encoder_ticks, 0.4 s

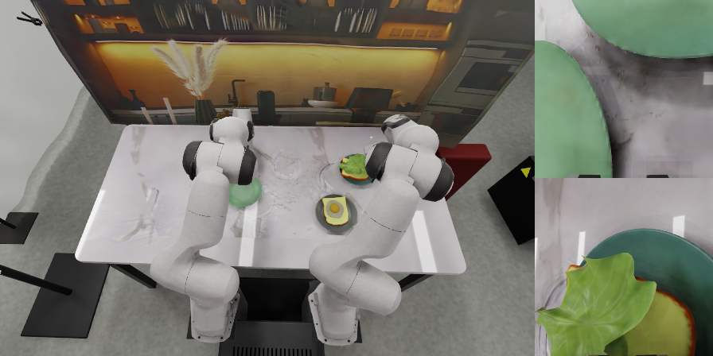R joints -30 42 1 -98 39 118 -10, 580 -439 80, 9 60 -80, 3 -80 -60, 8. L joints -16 50 11 -88 -12 105 -45, 572 148 37, -53 1 -85, 85 1 -53, 22. Camera -199 -8 1183, 53 3 -85, 2 -100 -2
1710,2526,2060,932,2496,3394,1933,8,1867,2618,2177,1044,1915,3241,1539,22

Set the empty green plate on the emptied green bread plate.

1708,2544,2065,940,2508,3414,1915,6,1866,2612,2175,1017,1913,3263,1545,23
